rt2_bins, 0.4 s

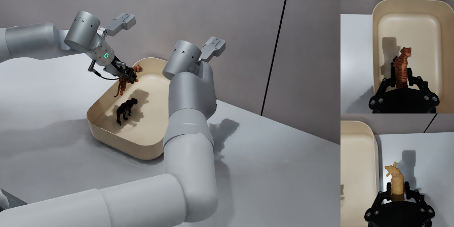R 641 -209 143, 50 1 -86, 2 -100 0, 28. L 619 27 148, 51 -6 -86, 5 -99 10, 25. Camera -129 -573 931, 61 37 -70, 52 -86 0

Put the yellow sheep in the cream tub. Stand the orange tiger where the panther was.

0 119 162 128 128 128 127 203 134 165 128 128 129 130 222
